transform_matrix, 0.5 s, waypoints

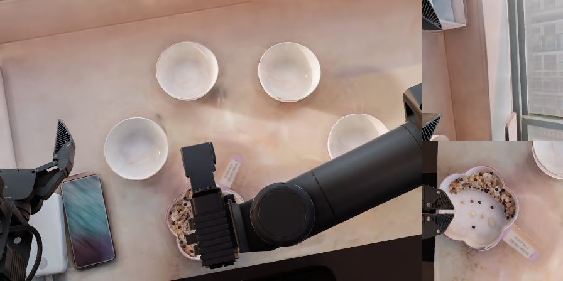R 243 35 80, -1 0 -100, 3 -100 0, 6. L 474 296 211, 94 -14 -31, -15 -99 -2, 108. Camera 208 54 998, 22 -4 -98, -18 -98 0
right matrix: 0.999 0.028 -0.015 0.243 0.028 -1.000 0.002 0.035 -0.015 -0.002 -1.000 0.080; gripper: 0.006
left matrix: 0.306 -0.151 0.940 0.474 -0.061 -0.988 -0.139 0.296 0.950 -0.015 -0.312 0.211; gripper: 0.108

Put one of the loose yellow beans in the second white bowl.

right matrix: 0.999 0.032 0.000 0.254 0.032 -0.999 0.001 0.035 0.000 -0.001 -1.000 0.086; gripper: 0.004
left matrix: 0.307 -0.150 0.940 0.474 -0.062 -0.989 -0.138 0.297 0.950 -0.016 -0.313 0.212
